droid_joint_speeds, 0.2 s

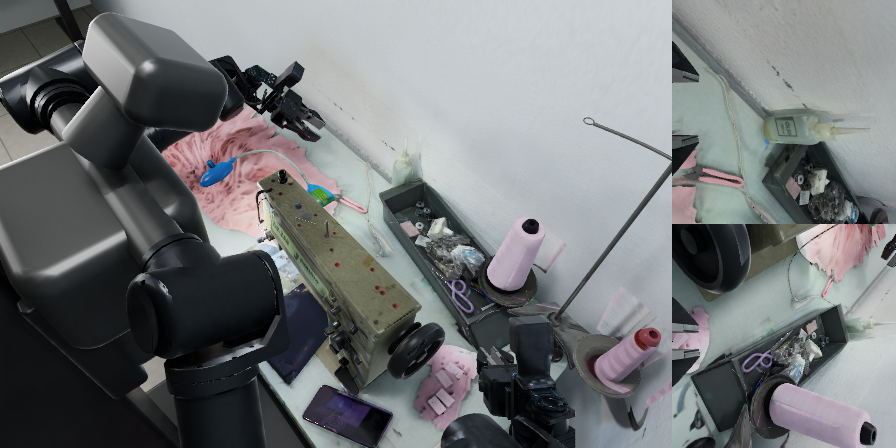R joints 28 -43 -35 -115 -11 28 75, 346 -414 252, 43 61 -66, 82 -57 1, 13. L joints -8 29 0 -93 -7 28 -60, 519 286 160, 53 -58 -62, -78 -63 -8, 40. Camera -43 -500 1012, 38 48 -79, 78 -62 0

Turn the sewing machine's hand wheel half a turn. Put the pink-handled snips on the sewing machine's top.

[0.15, -0.02, -0.05, 0.00, 0.02, -0.23, 0.15, 0.93, 0.02, -0.02, -0.15, 0.08, -0.05, -0.22, 0.01, 0.62]
